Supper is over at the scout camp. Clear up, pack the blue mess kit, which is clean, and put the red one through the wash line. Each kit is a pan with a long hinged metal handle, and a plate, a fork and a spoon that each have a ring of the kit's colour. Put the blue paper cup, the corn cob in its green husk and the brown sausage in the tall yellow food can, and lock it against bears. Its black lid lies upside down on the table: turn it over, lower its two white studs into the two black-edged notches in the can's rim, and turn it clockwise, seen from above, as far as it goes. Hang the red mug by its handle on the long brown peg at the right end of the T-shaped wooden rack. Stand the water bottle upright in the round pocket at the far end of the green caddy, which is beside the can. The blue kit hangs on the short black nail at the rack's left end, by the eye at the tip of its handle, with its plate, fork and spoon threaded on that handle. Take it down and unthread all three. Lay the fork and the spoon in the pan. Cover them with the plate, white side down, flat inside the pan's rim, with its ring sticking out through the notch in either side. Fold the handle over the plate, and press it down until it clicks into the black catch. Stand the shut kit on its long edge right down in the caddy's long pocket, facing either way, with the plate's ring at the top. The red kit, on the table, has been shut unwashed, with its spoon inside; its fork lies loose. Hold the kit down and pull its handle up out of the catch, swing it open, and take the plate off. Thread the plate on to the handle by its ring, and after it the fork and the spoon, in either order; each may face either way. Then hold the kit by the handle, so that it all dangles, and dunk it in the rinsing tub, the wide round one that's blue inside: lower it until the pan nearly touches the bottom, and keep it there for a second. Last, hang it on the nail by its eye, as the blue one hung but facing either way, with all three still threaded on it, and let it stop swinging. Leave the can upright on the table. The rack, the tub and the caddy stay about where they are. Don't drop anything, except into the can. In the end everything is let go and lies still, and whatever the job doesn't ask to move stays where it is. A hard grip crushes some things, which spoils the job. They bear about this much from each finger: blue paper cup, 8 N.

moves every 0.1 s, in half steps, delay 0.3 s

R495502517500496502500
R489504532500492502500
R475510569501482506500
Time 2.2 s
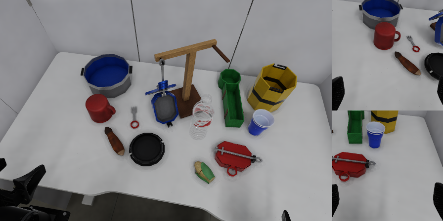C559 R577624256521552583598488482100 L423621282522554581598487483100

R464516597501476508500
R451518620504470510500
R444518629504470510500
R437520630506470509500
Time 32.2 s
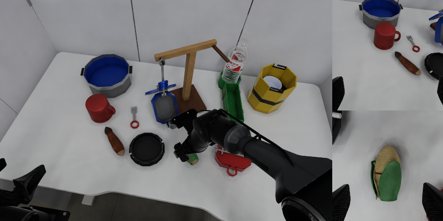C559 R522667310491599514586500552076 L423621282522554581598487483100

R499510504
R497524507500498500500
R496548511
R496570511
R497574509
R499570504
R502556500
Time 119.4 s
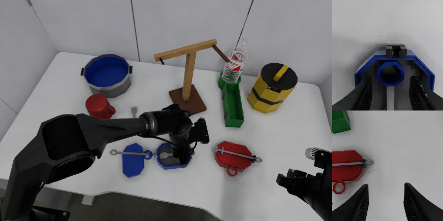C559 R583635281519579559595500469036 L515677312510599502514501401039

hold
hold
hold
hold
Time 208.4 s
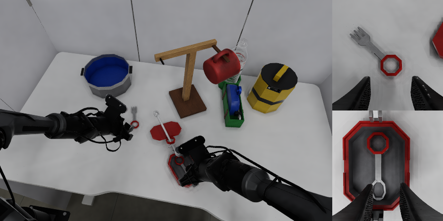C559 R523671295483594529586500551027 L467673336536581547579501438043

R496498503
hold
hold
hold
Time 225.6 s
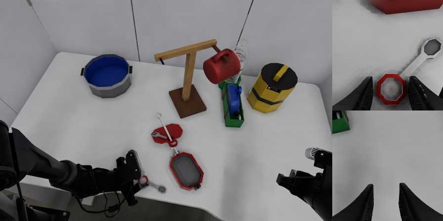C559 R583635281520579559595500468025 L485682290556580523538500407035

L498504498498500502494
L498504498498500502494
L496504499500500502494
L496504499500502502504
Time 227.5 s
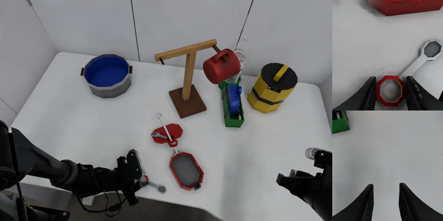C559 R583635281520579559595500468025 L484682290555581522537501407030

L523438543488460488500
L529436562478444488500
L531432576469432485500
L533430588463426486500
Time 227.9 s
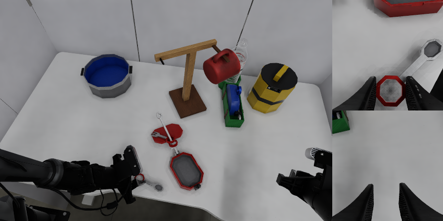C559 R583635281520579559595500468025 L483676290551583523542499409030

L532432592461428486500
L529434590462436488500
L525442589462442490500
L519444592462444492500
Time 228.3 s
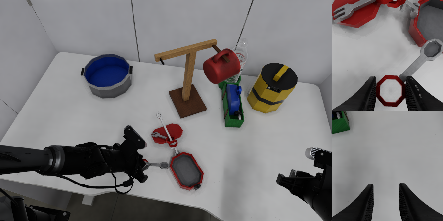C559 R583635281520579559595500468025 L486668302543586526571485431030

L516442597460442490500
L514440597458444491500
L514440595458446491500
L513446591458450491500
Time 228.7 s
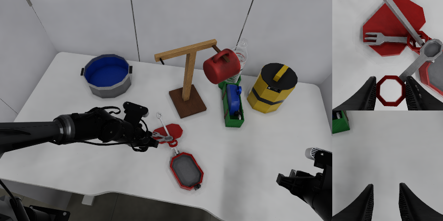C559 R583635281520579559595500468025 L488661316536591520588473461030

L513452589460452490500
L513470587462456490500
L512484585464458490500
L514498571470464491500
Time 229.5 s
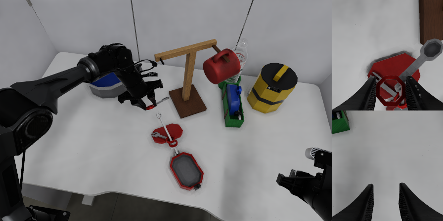C559 R583635281520579559595500468025 L488655345533594496592469522030

L533500480501494492500
L527494489503496493500
L522486500507496493500
L519478507507494491500
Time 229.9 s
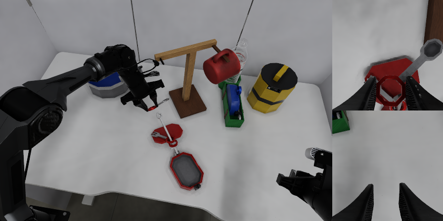C559 R583635281520579559595500468025 L490660345532594491591471529030

L520476509507494491500
L520474509507494491500
L518474509507496491500
L515478508507496493500
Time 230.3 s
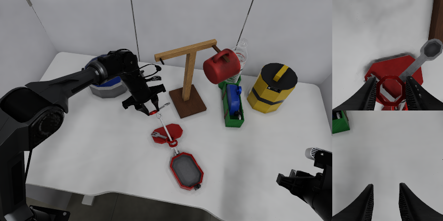C559 R583635281520579559595500468025 L490662343532594490591472530030

L511486506505498495500
L507492503
hold
hold
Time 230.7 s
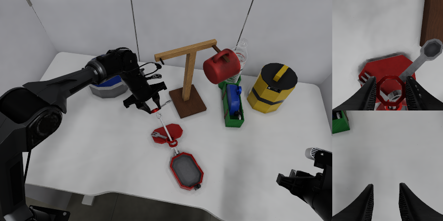C559 R583635281520579559595500468025 L492659344535593493590469531030

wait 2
L503506495500496502500
L508510488502494502500
L513516480500494502500
L512518476
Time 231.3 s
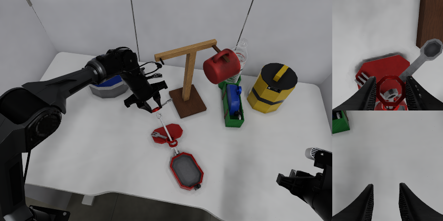C559 R583635281520579559595500468025 L493659344536593494589468531030

L510520476
L510520474
L511522470507496507500
L514522465512494512500
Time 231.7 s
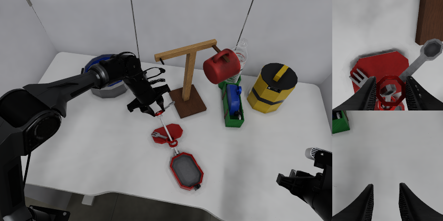C559 R583635281520579559595500468025 L496660341536593496588467534030

L516524465519488517500
L515522467522486521500
L513522469522486523500
L512522472520486523500
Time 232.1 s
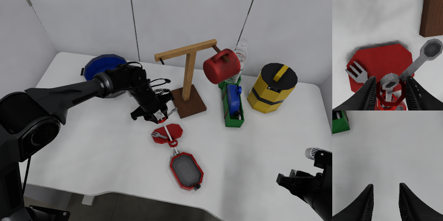C559 R583635281520579559595500468025 L498663335533594500589469535030

L510520474518488521500
L508520474515488520500
L505520481511490516500
L502522486509492515500
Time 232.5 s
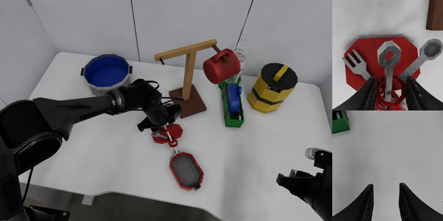C559 R583635281520579559595500468025 L502666329521597513589475538030

L496520490504496512514
L493516497502500510513
L490512500501500508508
L488512502501502508500
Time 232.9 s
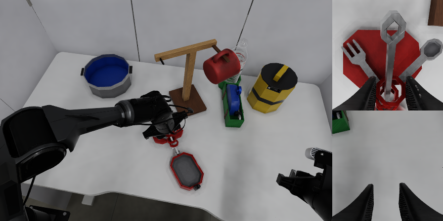C559 R583635281520579559595500468025 L504667325515597520588478542032

L490512502499502508500
L490512500499502508500
L492510501
L494506503
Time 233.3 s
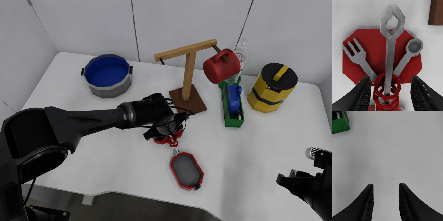C559 R583635281520579559595500468025 L505667325514597521588478542042

hold
hold
hold
hold
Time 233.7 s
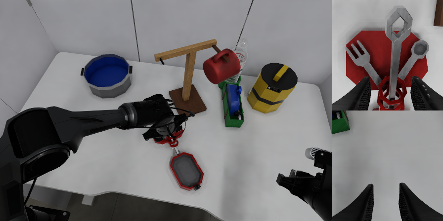C559 R583635281520579559595500468025 L504669325511597521589481541042

L497482496
L495468493
L494452489
L496442487503500495500
L497458482509504490494
L497478480514506486494
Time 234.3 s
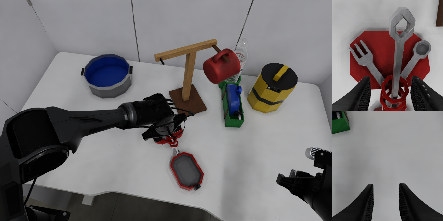C559 R583635281520579559595500468025 L503667325510597521589482542042

L490504479519512479490
L493514483526516471493
L494512491527520465500
L497506496526522463500
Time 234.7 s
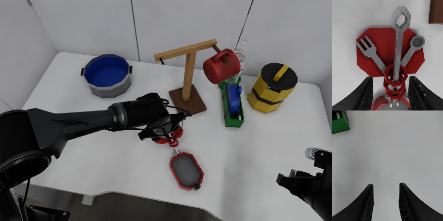C559 R583635281520579559595500468025 L501662322514596524590478538036

L500500502524524462500
L501496508522526462500
L502494510518528463500
L502494510516530463500
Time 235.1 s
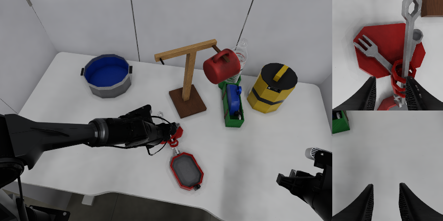C559 R583635281520579559595500468025 L499665320532589534588459524031

L501492508514534463500
L501490506510534464500
L498490502506536464500
L494492501505536467500
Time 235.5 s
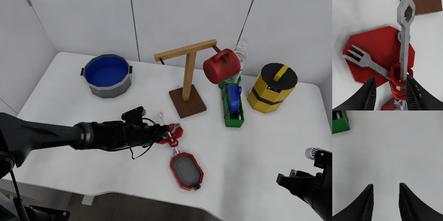C559 R583635281520579559595500468025 L498666321550579537582444508031

L488492502502538465500
L484488503500540464500
L479484508500542462500
L478478512499544460500
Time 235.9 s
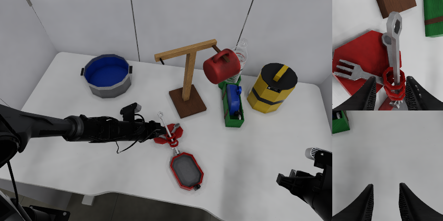C559 R583635281520579559595500468025 L498665324572564528569428489031

L485476517500540464500
L487480516501536467500
L493486509500528476500
L497490505499522482500
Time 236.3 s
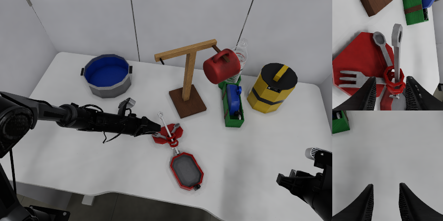C559 R583635281520579559595500468025 L494664327587549510550416476031

L500490500498512488500
L500490498497506492500
L500490498497502494500
L500492498497500494500
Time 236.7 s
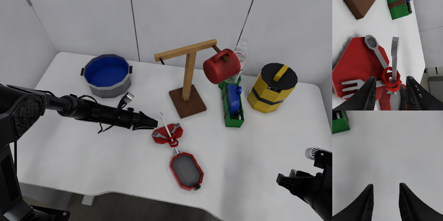C559 R583635281520579559595500468025 L493663330592539497536412470031

L500492498499500494500
L500490498499500494500
L500492498
L500496500
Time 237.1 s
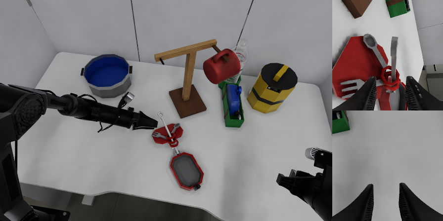C559 R583635281520579559595500468025 L493663330592538495535411469031

hold
hold
hold
hold
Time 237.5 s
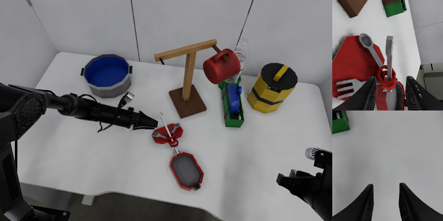C559 R583635281520579559595500468025 L493662329593536495533411469031

hold
hold
L516508497498502500493
L534512498498504500493
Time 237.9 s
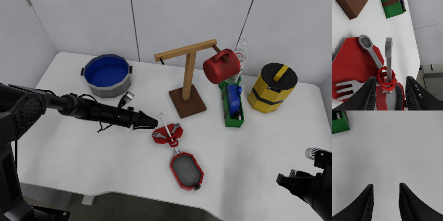C559 R583635281520579559595500468025 L493662330593535495532411469031

L551518500500504498500
L563518502
L555516503
L543512505
L525506506
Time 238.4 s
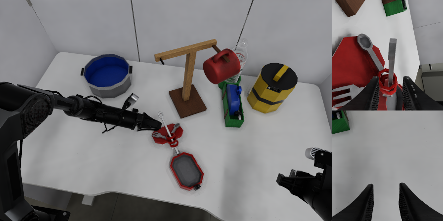C559 R583635281520579559595500468025 L498664329594534493531410471024

L513502506
L507500507504502501476
L507500505504502501476
L507500505502502502490
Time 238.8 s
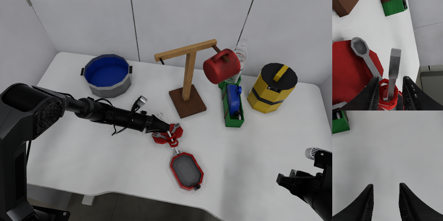C559 R583635281520579559595500468025 L503667328594534493530409471024

L505498503502502502494
L504498501502502502495
L502500502500500502495
hold
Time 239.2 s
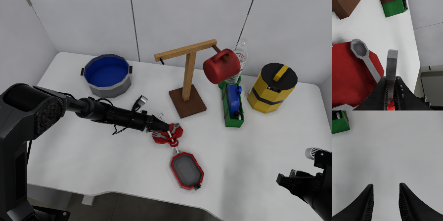C559 R583635281520579559595500468025 L504667329594534493530410470006

hold
hold
hold
L503484493507500505494
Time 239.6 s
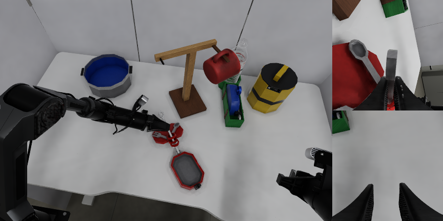C559 R583635281520579559595500468025 L504667329594534493531410470006

L506470489513500508494
L507452483522500512494
L508438476524500512494
L511424468529500513494
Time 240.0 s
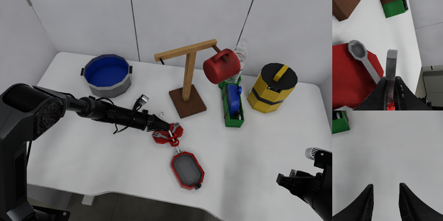C559 R583635281520579559595500468025 L505666329593536493532411468006

L514416461531500515494
L515414459531500515494
L515416459527498514494
L506426473524494510494
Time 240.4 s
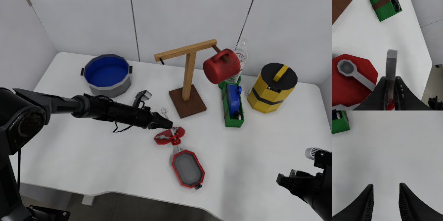C559 R583635281520579559595500468025 L506656326589545500540421454006

L493438485519490507494
L466450518521476505494
L446456543525464502494
L432460568529454503494
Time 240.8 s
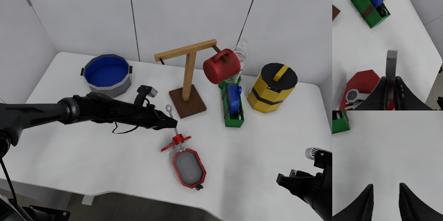C559 R583635281520579559595500468025 L509644321585552509547434441006

L425458584531450503494
L422456592530450507494
L421456596528450510494
L420454594524454512495
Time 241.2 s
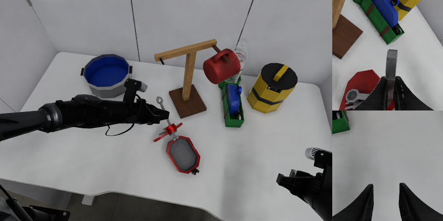C559 R583635281520579559595500468025 L501638328579553531560446441006

L422452594523456514494
L422442592519460515495
L424436590517464515494
L423430586512468514494
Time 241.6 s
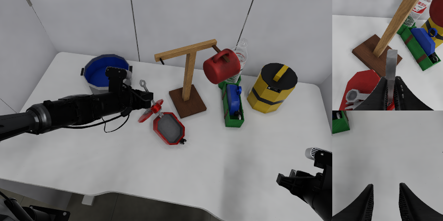C559 R583635281520579559595500468025 L489634342562553558578460452006

L423428584511472514494
L422428580509478515494
L422432578504480513494
L423438576504484512494
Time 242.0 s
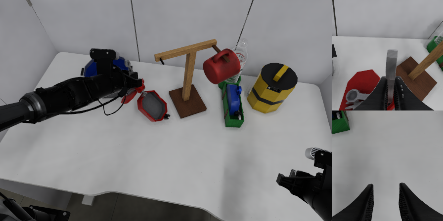C559 R583635281520579559595500468025 L476627356543554573590473467006

L423438576504484512494
L421436576504488512494
L422436578504490510494
L420442578504492510494
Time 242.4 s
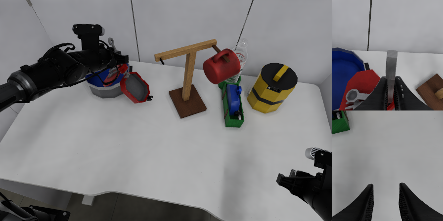C559 R583635281520579559595500468025 L464618369529557577596482477006

L420446580504494510494
L420456580502496510494
L420464578502496510494
L430474568501498508494
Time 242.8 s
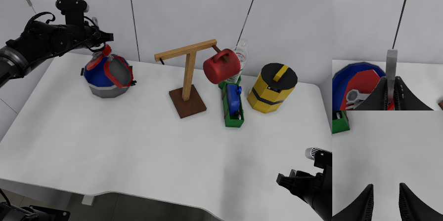C559 R583635281520579559595500468025 L451611381520560578598489483006

L439480559503500506494
L455484544503500504494
L465484534
L481480521506500501494
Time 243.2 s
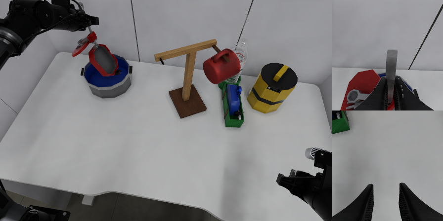C559 R583635281520579559595500468025 L439609393515563576599494485006

L488478512508500501494
L493476507508500499494
L493474507508498499494
L493474507510498498494
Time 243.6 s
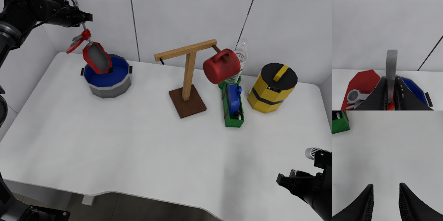C559 R583635281520579559595500468025 L434610398514565575599495485006

L493476507510498498494
L495478505508498499494
L497480505508500499494
L496484503
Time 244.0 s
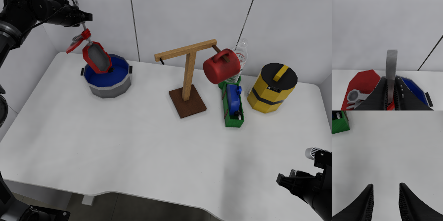C559 R583635281520579559595500468025 L434610398514565575599496485006

L498486500
L500490500
hold
hold
